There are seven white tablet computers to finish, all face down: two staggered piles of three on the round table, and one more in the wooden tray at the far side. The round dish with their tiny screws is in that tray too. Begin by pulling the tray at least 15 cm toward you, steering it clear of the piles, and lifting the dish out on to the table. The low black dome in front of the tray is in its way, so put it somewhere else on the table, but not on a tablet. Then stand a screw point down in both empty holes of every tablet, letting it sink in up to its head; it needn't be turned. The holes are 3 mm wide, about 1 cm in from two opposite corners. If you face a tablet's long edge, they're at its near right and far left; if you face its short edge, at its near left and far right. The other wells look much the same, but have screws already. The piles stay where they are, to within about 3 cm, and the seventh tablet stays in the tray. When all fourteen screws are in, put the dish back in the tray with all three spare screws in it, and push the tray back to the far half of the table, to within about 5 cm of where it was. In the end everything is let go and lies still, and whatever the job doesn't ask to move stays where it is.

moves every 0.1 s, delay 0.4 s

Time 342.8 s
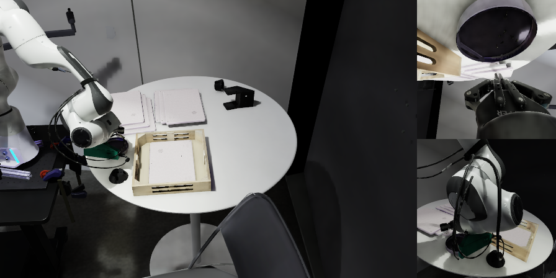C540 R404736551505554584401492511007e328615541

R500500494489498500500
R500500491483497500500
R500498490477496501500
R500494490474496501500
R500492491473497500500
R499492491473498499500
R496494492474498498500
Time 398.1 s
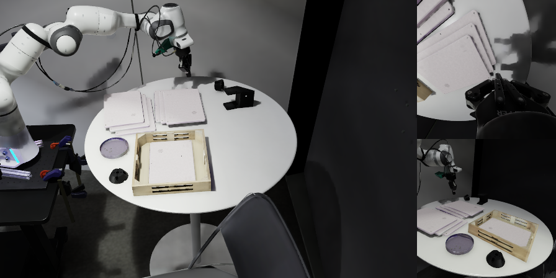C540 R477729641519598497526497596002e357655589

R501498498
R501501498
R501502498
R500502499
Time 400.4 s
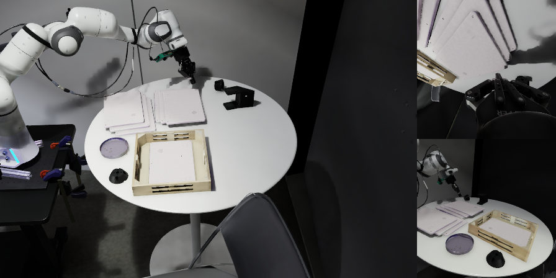C540 R484731628540583462545518587002e356656592

R480507521497488486498e485474496
R477508523498487488498e486474496
R475508524500486491498e486476495
R474508523501487493498e487477495
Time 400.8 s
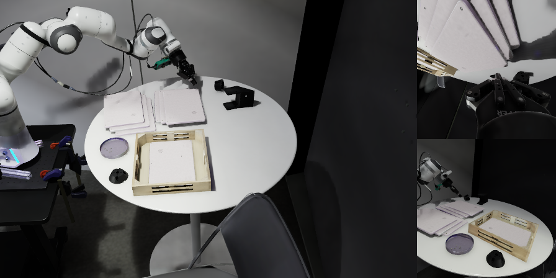C540 R485732629557568455546519587002e354653592

R474507520501488495498e488478495
R475506516501490497498e489480495
R478505512501492500498e491482495
R481504507501494502498e492484495
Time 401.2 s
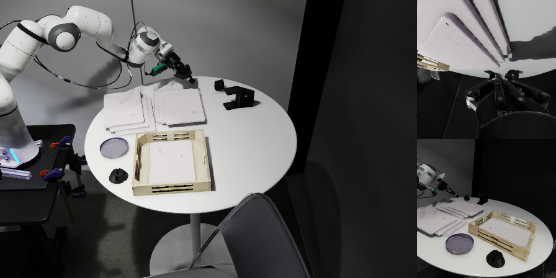C540 R483734636572556459539516591002e352650593

R484503504501495502498
R486502503501496502498
R486502502501497503498
R487503502501497503498
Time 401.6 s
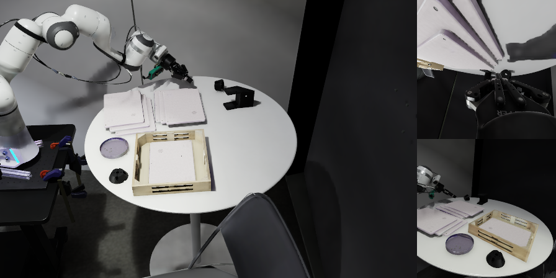C540 R480735640578552464533514593002e350648593

R487503502501497503498
R487503501501497503498
R489503499
R493503499
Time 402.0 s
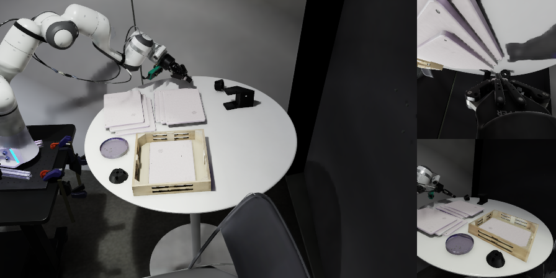C540 R480735641578551465532514594002e350648593

R497503499
R500502500
R502502500
R502501501
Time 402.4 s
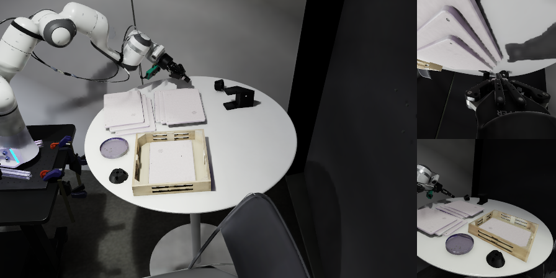C540 R477735641578553468529514595002e349645592

R503501501
R503501501
R503501501
R503501501
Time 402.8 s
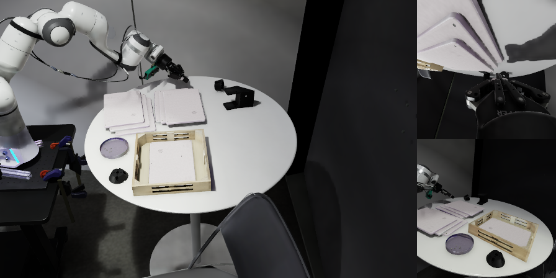C540 R476736641578554468529514595002e348644591

R503501501
R503501501
R503501501
R503501501
R503501501
R502501501
R502502501
R501502501
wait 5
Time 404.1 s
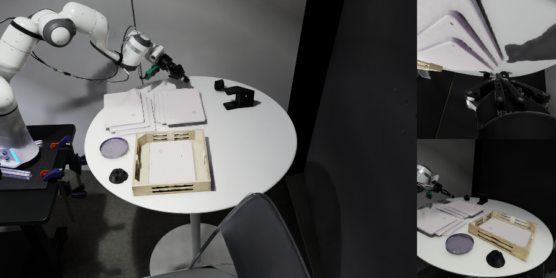C540 R476736641578554468529514595002e349645592

R500504499
R499509499
R499514499
R499516500
R500513500
R501511501
R501509501
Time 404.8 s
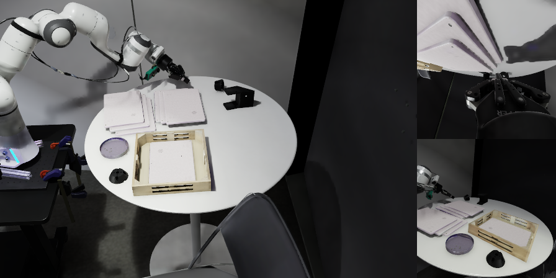C540 R476737641578554468529514595002e349646592

R501509501
R501506501
R501504501
hold
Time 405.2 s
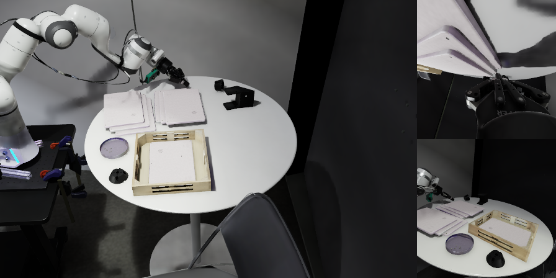C540 R476741641578554468529514595002e350647592

hold
hold
hold
hold
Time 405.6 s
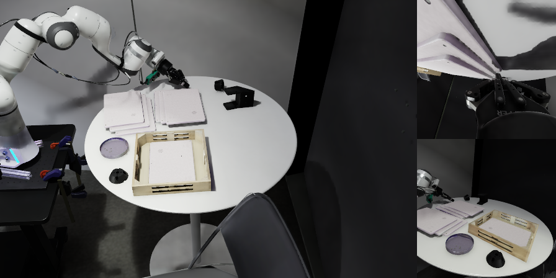C540 R476743641578554468529514595002e350648593

hold
hold
R500500500
R500501500
hold
hold
R499501501
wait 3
R500501499
hold
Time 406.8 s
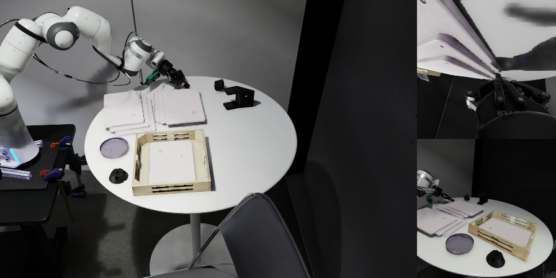C540 R476744641578554468529514595002e351649593

hold
R499501499
R499501500
hold
R499501500
R499502500
R498502500
R498502500
R498503500
R498503499
R498503499
R498503499
R498503499
R498503499
R498503499
R498503499
R499502499
hold
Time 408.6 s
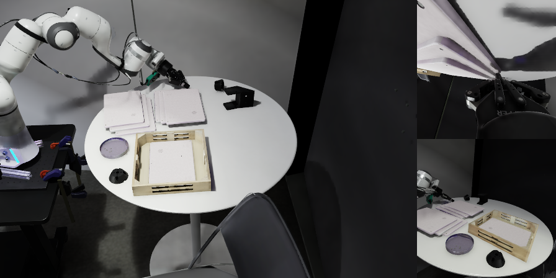C540 R476744641578554468529514595002e350649593

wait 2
R499501499500501500514
R499501499500501500505
hold
R500501498500501500495
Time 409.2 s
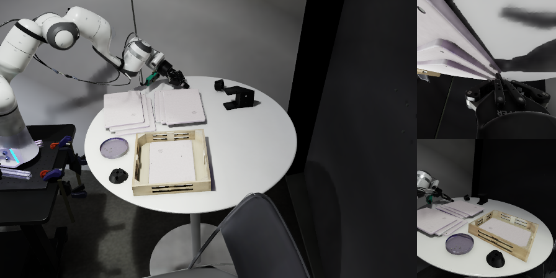C540 R476745641578554468529514595002e350649593

R500500497
R500500497
R500500497
R500500497
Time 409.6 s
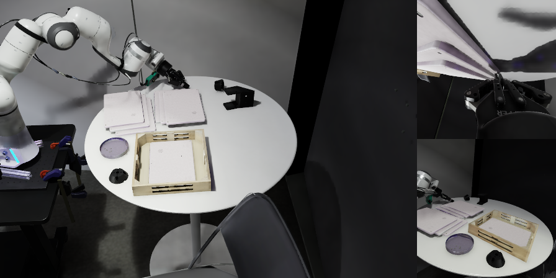C540 R476745642578554469529514595007e350649594

R500500497
R500500497
R500500497
R500500497
R500500497
R500500497
R500500497
R500500498
R500500498
R500500498
R500500498
R497490500e496493499
R490473503e489482497
R487464504e485476495
R487465506e485477496
R488471507
R490479507499497501500
R492486506498497501500
R494488506498497501500
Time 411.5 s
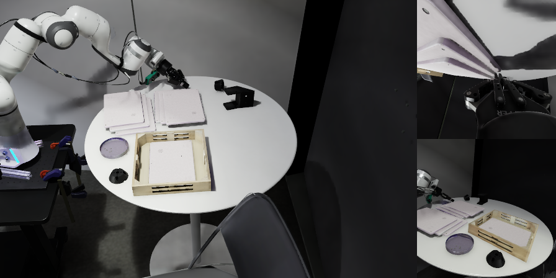C540 R475742641578553467532513594007e350648593

R494488507498497501500
R495488507499497501500
R496490505
R498494502
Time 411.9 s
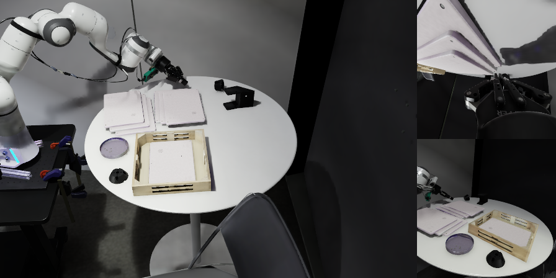C540 R474739641578553466532513594007e348645593

hold
R501503499
R501504500
R502503501
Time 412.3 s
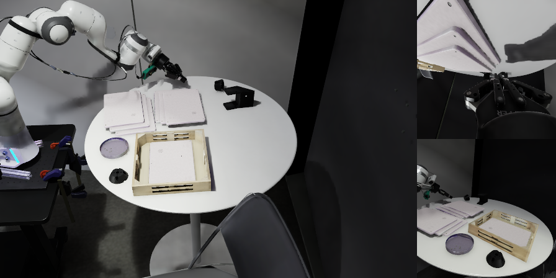C540 R472736643578553468530514594007e347643593

R502502502
R503502502
R503502502
R503502502
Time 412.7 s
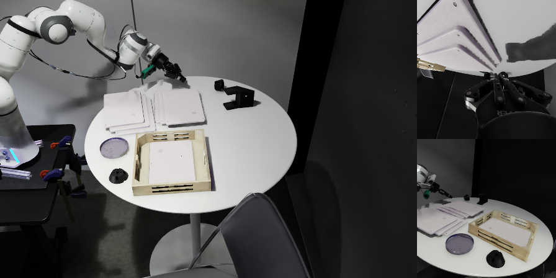C540 R472735642578553467530515594007e346643592

R502501502
R502501502
R502501501
R502501501
R502501501
R502501501
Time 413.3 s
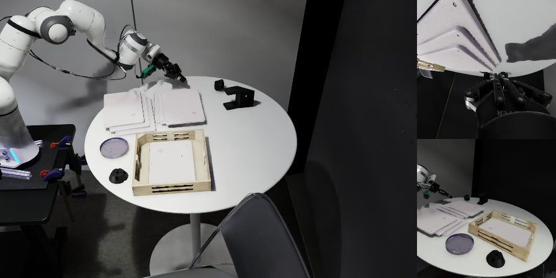C540 R472736642578554468529514595007e346643592

R502501501
R502501501
R502501501
hold
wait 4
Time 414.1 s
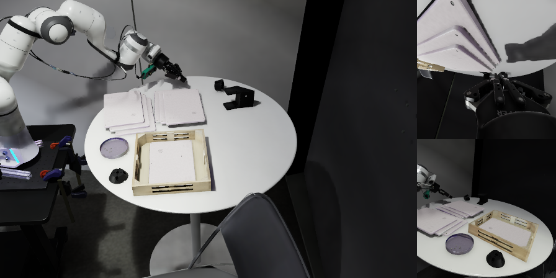C540 R472736642578554468529514595007e346643592

R496500494501503501500
R492500488501505503500
R484500475503510505500
R477498464503514507500
R475496463502513507500
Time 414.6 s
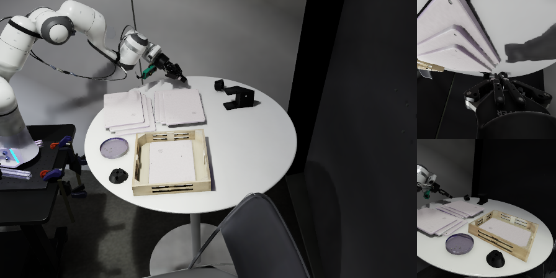C540 R473736642578554468529514595007e347643592

R470493458502514508500
R465492454503515509500
R464492454502515509500
R462491452503515509500
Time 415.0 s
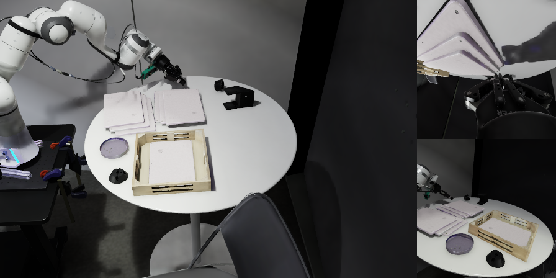C540 R471738638573558464537511592007e347642591

R460492451503515509500
R461492453503514509500
R460492451503515509500
R459493450504516509500
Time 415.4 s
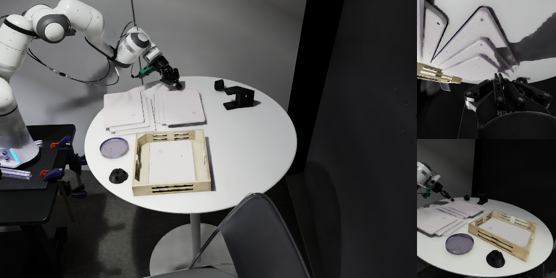C540 R466738628563565458550508586007e346638587

R460493453504515509500
R459493452504515508500
R457493451505515508500
R458494453505514508500
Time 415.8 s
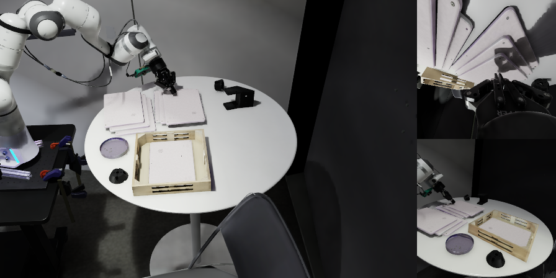C540 R460738616551572453562507578007e344633582

R457493452505515508500
R456493451506515507500
R458494454506514507500
R457494454506514506500
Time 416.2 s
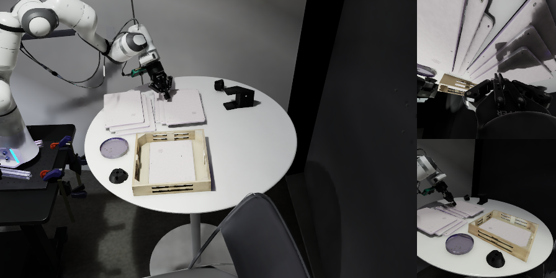C540 R453738604538579452573506569007e341628577

R457495454507514506500
R458495457507513506500
R458496456508514505500
R458496455509514504500
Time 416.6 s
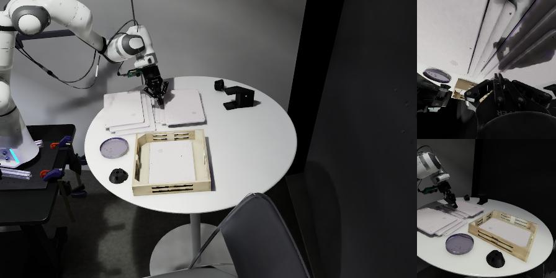C540 R446737592527584453582506557007e338624571

R460496457509513504500
R459496456509513504500
R458497456510513503500
R459497458509512503500
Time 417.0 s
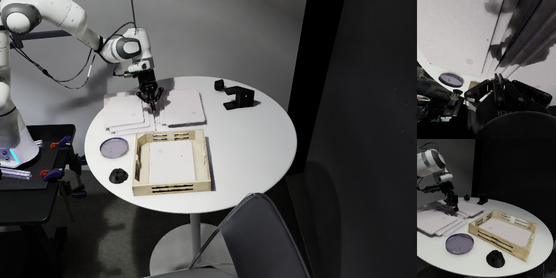C540 R439737581516589457590506544007e334620566

R458497458510513502500
R457497458510513502500
R458498461510513502500
R457498460510513502500
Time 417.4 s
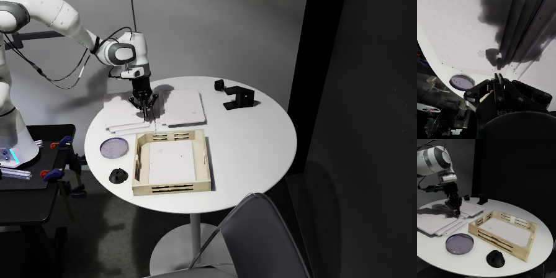C540 R432737568507593463595504530007e329616561

R457498460510513501500
R459499463510512501500
R458499463510512500500
R457499463511513499500
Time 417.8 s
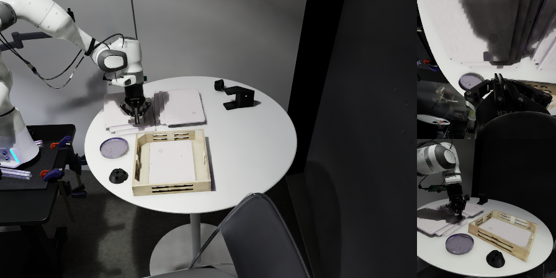C540 R425737556501596472599503516007e323613556

R458499466510512499500
R458500466510512499500
R460500470510511499500
R463500475509510499500
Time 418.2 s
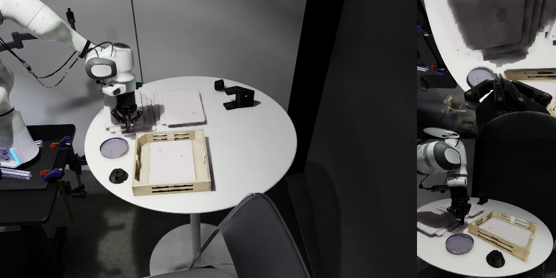C540 R418736544498598481600502502007e317611552

R467501480508508499500
R470501486507507499500
R473503490506505499500
R476503494505504499500
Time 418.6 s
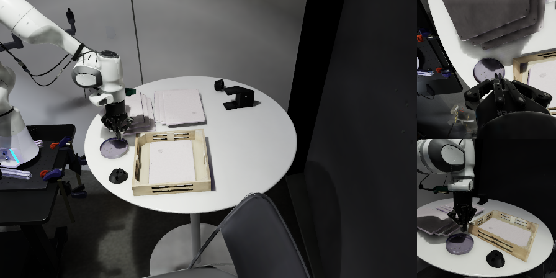C540 R411736532498599490599501488007e311609548

R478503496504503500500
R479503497504502500500
R480503499504501500500
R482505500504501500500
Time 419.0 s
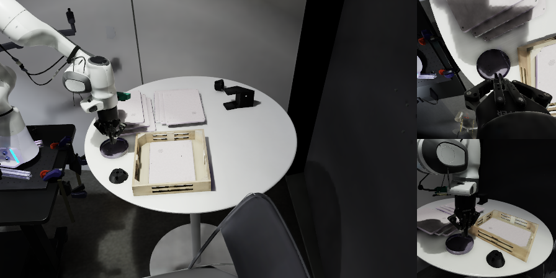C540 R407736526499600495598500480007e307609547

R482507501503500500500
R484507503
R484507504
R485506505
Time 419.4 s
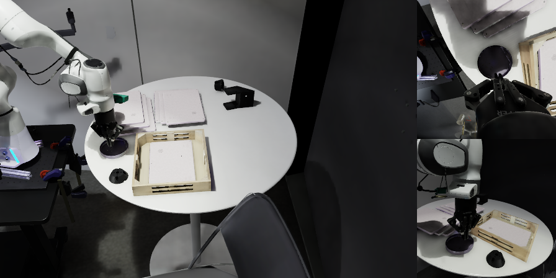C540 R405737523500600497597499476007e306609546

R486505505
R486504504
R487503504
R487503504
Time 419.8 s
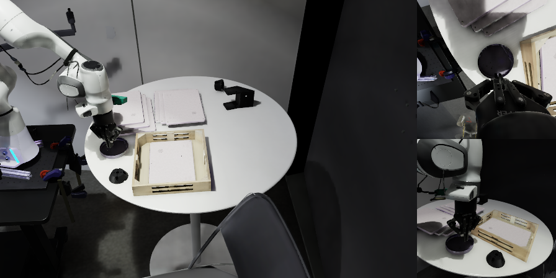C540 R404738523501600498597499476007e306609546

R487503504
R488502504
R491501503
R494499503
R497498502
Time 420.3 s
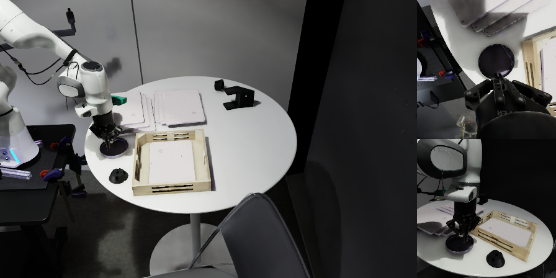C540 R403738523500600498597499476007e306609546

hold
hold
hold
hold
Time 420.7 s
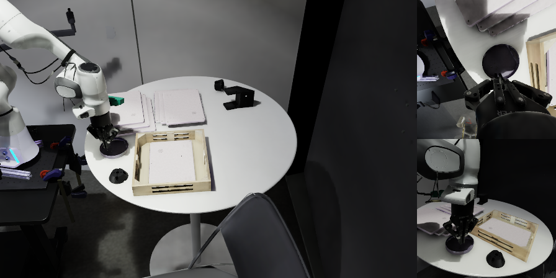C540 R400739524500600500597500477007e304608546

R501501500
R501501500
R501501500
R501501500
R501501500
R501501500
R501501500
R501501500
R501501500
R501501500
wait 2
R502500499
R502500499
hold
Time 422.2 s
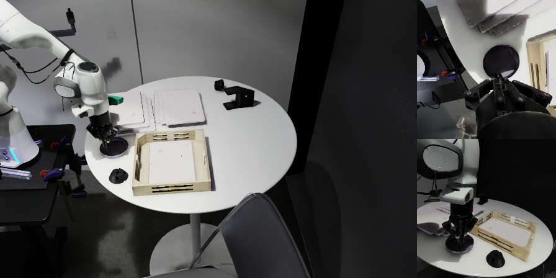C540 R400739524500600500597500477007e303608546

hold
hold
hold
hold
R499508500
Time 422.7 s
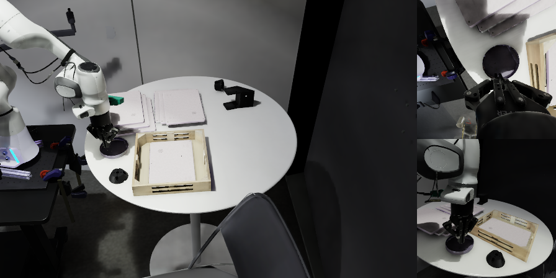C540 R401739524500600500597500477007e304608546

R499514500
R499519500500499500500
R501519500
R501518501
R501515501
R500513501
R500511500
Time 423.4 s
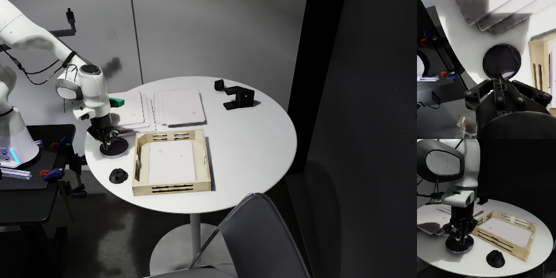C540 R400742524499600499597501476007e306609546

R499508500
R499505501
R499503501
R499502502
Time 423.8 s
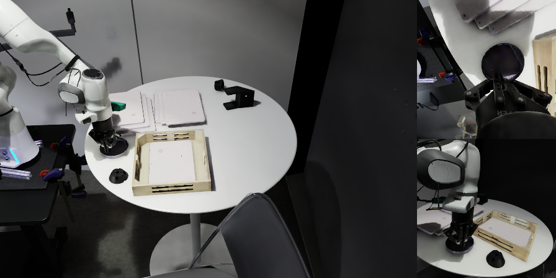C540 R401746524498600499597502476007e310609546

R499501502
R499501502
R498502501
R498501501
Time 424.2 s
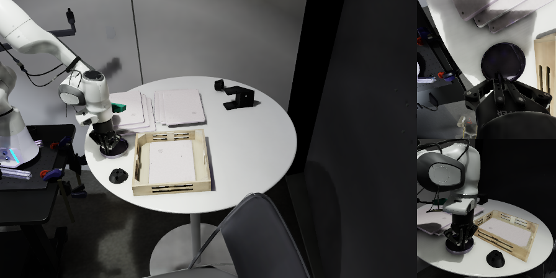C540 R401747523498600499597502477007e311609546

hold
R499499501
R500499500
hold
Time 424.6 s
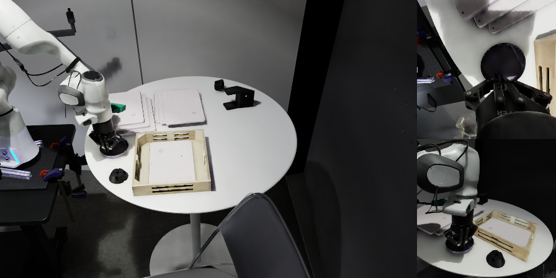C540 R401747524499600499597501477007e311609546

R500499500
R499500500
hold
hold
R500501500
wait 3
R500502500
hold
R500502500
hold
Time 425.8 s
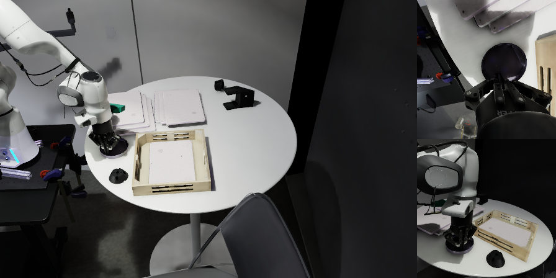C540 R400748524500600500597500477007e311609546

R500502500
R501502500
R501503500
R501503500
R501503500
R501503500
R501503499
R501503499
R501502500
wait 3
R501501500500500501494
R501501500500500501494
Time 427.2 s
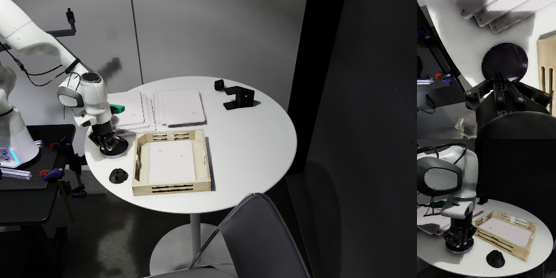C540 R400749524500600500597500477007e311610546

R501501500500500501495
hold
hold
hold
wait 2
